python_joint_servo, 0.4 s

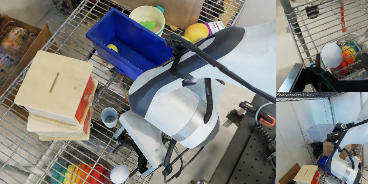R joints -12 41 25 -121 87 156 32, 550 221 67, 22 68 -70, 95 -32 -1, 72. Camera 453 290 823, 23 -32 -92, -81 -58 0
arm.servo_j([-0.205, 0.719, 0.444, -2.105, 1.512, 2.718, 0.550])
arm.gripper.move(0.072)

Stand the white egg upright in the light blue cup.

arm.servo_j([-0.216, 0.705, 0.453, -2.130, 1.512, 2.726, 0.535])
